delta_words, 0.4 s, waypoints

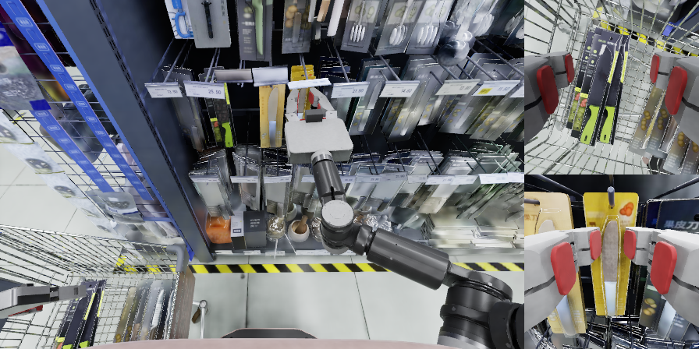R 113 420 652, -4 3 100, 100 0 4, 36. L -657 848 200, -9 95 29, 96 0 29, 106. Base. Camera 1461, -2 77 64, 100 2 0

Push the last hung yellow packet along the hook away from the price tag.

R away 8 tipaway 0 close 1 L right 0 tipaway 0 close 1 B500500500
